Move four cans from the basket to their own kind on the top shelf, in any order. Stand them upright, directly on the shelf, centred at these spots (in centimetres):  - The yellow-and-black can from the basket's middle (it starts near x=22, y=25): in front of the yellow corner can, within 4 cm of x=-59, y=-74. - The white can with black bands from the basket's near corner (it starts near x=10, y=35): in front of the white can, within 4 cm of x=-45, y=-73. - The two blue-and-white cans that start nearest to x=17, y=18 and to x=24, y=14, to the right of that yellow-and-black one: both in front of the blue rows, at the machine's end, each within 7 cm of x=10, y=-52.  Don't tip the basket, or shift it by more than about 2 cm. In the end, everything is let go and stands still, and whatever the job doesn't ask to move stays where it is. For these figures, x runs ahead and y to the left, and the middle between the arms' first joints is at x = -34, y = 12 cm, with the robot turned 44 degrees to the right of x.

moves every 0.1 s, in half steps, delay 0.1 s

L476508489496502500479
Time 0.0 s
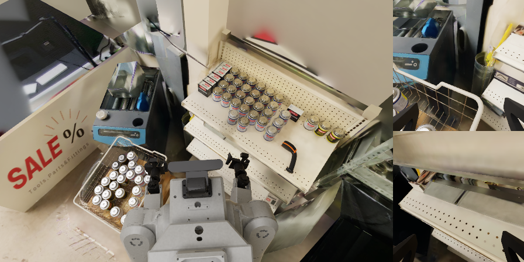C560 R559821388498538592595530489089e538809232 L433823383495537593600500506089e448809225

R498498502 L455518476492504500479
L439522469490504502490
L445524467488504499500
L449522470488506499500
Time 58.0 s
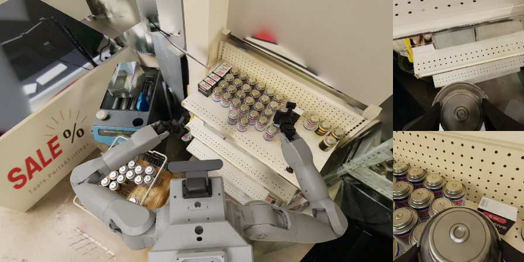C560 R623752422525540588596500472061e645769279 L484786416551577539561499421043e369752332

R557520477496508500490e510486462 L556440551506504500490
R557516477496508500490 L554444549506504502490
R557516479496508500490 L556462539
R557516479498510500490 L558468537500504500490e543456558
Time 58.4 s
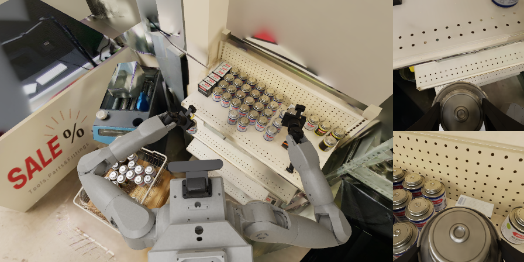C560 R635752418531541586594499467061e645768273 L494776426551576540560502420043e376746344

R557524479496510502490e502494466 L558468541500506500490e543446558
R557526479496508502490e504490466 L556458549e547446558
R555530481496508500490 L555450561508502500490
R553536482498510500490 L558458555506504500490
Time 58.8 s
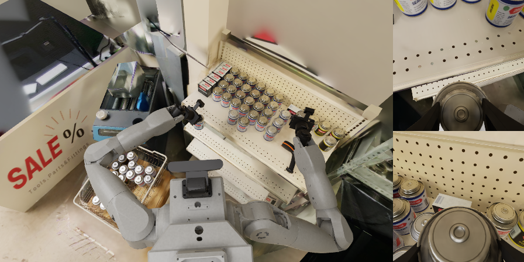C560 R644754414535541584592500461061e645768268 L503773432552577538558501418043e384740353

R547546484498508500490 L560480545
R545554486498510500490e495502474 L558490545500504502490e558450547
R541560488498510502490e495502480 L558492547e556440545
R534558492496508500490 L557480557502504502490e562440545
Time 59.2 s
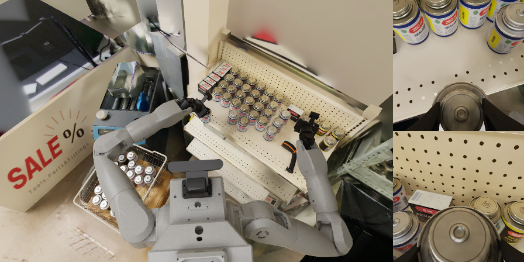C560 R653762412540541582590500456061e643770264 L515771440553577536555501417043e395735361

R528562493496508500490 L557468567506502500490
R524564495498508502490 L559474559
R514542497 L537492532
R514536497498504500490e486520497 L531510521e535470518
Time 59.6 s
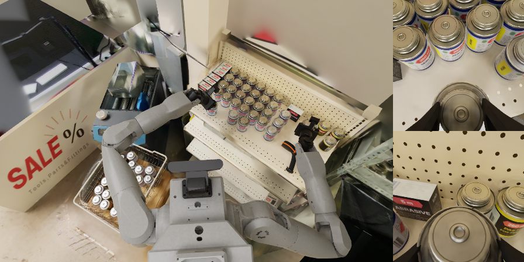C560 R658774410544543579587500451061e642772262 L526767451553576537554503416043e407727369

R514534499500504498490e486522499 L529514525e537468518
R514538501 L524502541
R508530498 L521486527
R508520498 L513500513
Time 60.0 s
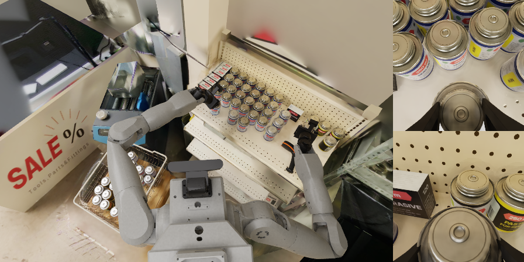C560 R660779411546542578586499450061e640774261 L530771455553577536554502416043e413724371

R508516498 L508514506
R508522498 L504520508
R506526496e490512498 L502522508
R506522496e490514500 L504518506
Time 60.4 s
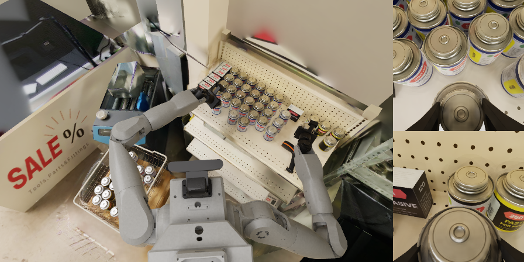C560 R661781411546541578586499450061e640775261 L532773456554576536554502416043e415725372

R508518498 L504514506
R506520498 L504514508
R506514500 L502514508
R504512498 L502510506
